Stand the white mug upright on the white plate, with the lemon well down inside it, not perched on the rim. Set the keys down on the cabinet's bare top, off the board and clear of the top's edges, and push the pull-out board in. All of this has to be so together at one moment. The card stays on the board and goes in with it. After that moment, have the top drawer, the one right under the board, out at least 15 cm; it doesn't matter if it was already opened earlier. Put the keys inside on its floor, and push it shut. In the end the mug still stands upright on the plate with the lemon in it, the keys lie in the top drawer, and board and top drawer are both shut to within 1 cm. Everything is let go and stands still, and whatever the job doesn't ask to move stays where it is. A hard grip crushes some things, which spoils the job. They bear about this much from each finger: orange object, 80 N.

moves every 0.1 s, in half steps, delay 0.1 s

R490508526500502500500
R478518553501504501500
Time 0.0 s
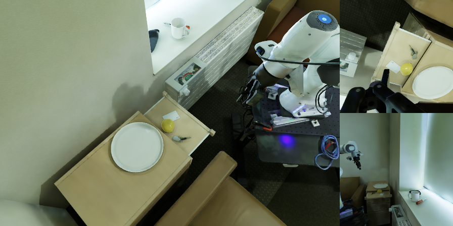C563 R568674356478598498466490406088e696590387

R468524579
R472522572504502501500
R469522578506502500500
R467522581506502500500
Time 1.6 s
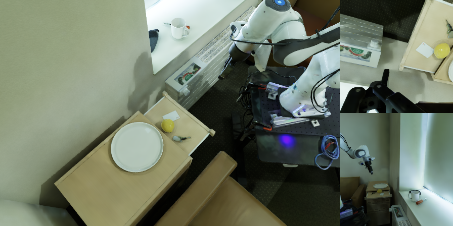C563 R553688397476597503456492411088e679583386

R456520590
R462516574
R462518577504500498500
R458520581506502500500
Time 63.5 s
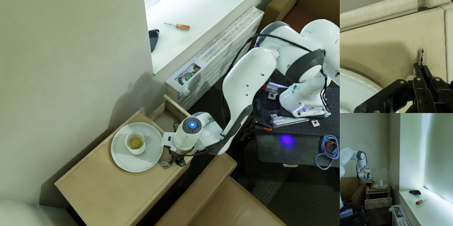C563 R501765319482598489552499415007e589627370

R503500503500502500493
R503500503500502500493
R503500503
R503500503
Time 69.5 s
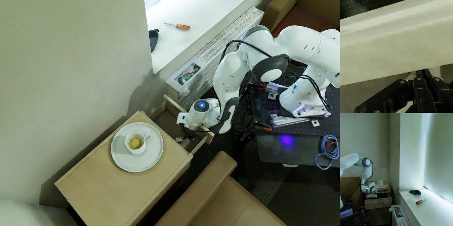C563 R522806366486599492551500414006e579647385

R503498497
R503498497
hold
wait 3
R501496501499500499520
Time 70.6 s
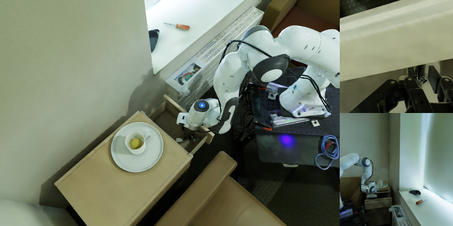C563 R520804365486599492552501414026e580643386

R525334514502492491500
R550332535505488488500
R554374533504490490500
R572386549505488488500
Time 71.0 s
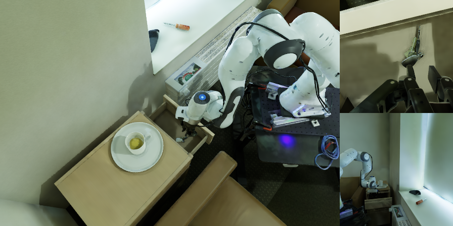C563 R520783367487599493554501416026e585628389

R586424560505486488500
R594444569505486488500
R595460576505484488500
R575470555502488491500
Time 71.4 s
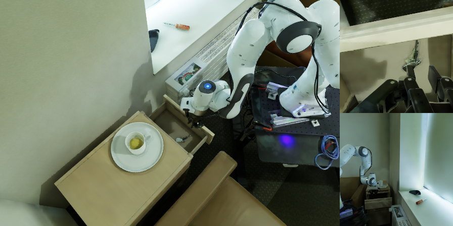C563 R530775376491599495559501419026e591617393

R570476553502488491500
R572478555503488494500
R578480563504486493500
R560480550503488494500
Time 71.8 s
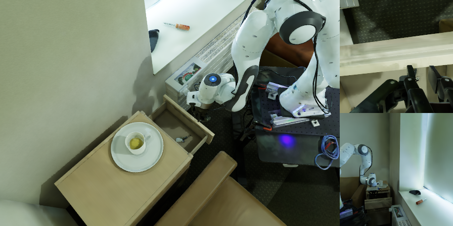C563 R539775384495600496563500422026e594613398

R553500549503490497500
R550522546503490497500
R546532542503490497500
R534556528501492499500
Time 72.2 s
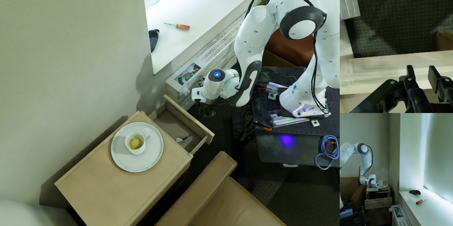C563 R546777391497600497565499424026e594613401

R521578516500492500500
R510574507500494500500
R484570482501494501500
R457562464501494501500
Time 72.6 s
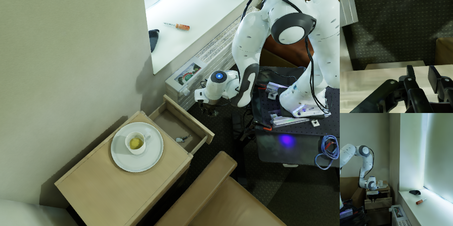C563 R549785392498600497566499425026e590619400

R437542445499496504500
R425528434496498507500
R431518437493502507500
R432512435492504509500
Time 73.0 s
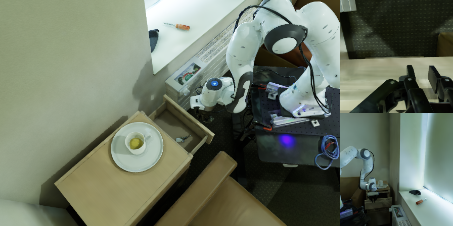C563 R540789384495600495569500428026e586625397

R432510435490504508500
R427508428489504509500
R417506419488504510500
R413506415486506512500
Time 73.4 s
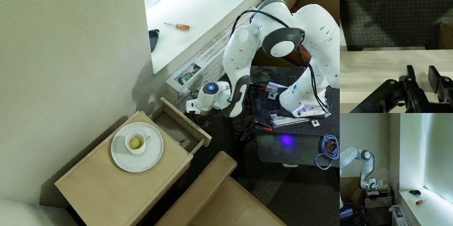C563 R533790377491599492570500428026e585628396

R417506419488506510500
R416504417486506512500
R414504416486506512500
R419504420488506510500
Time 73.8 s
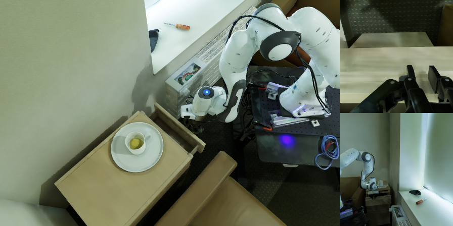C563 R524790367487598487570500428026e583632395

R416504417486506512500
R411504413488506513500
R416504420488506513500
R422504426491506510500
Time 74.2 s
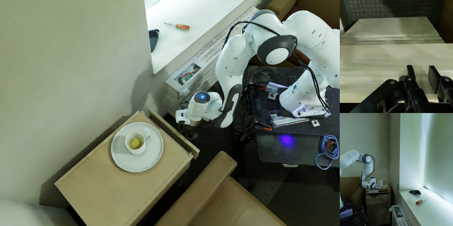C563 R515790358482597483570500428026e581637393

R431504434492506506500
R435504441494506503500
R440504445496504502500
R453502457
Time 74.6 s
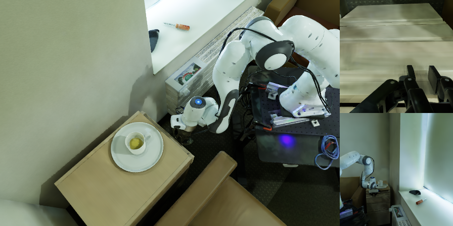C563 R508790351480596481570500428026e580640391

R463502469
R493492499497506500500
R514480521496506502500
R524474530496506502500
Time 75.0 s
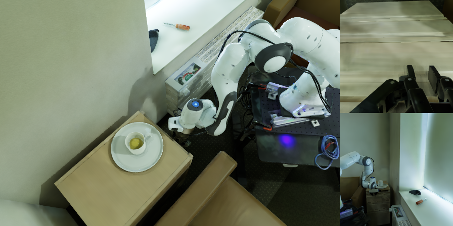C563 R507791349480596481570500428026e580641391

R542450546497506500511
R556428560499504499511
R553394551501502499533
R547370538501498499525
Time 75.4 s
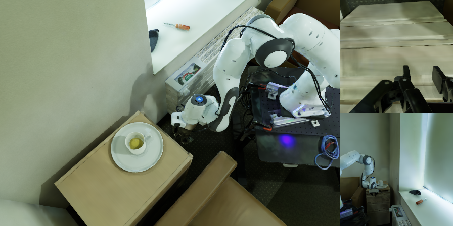C563 R510786356478595480567500426040e582635394

R538354521501496499540
R536350514500496497538
R536390514503496494529
R535430515503496494519
